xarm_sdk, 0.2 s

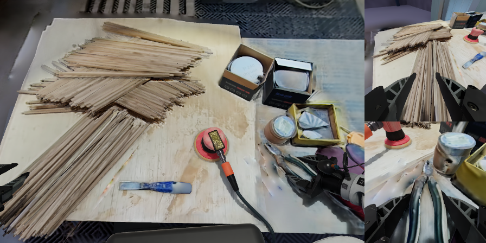R 254 -378 7, 51 48 -71, 69 -72 0, 70. L 261 428 149, 63 -44 -64, -57 -82 0, 50. Camera 102 -2 789, 39 -2 -92, -6 -100 0
right.set_servo_cartesian([253.5, -378.1, 7.0, -179.9, -44.5, 43.5])
right.set_gripper_position(723)
left.set_servo_cartesian([260.6, 427.6, 149.2, -179.9, -49.9, -35.0])
left.set_gripper_position(516)

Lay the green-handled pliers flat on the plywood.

right.set_servo_cartesian([249.8, -369.3, 29.6, -179.8, -44.4, 43.6])
right.set_gripper_position(300)
left.set_servo_cartesian([260.6, 427.6, 149.3, -179.9, -49.8, -35.1])
left.set_gripper_position(520)
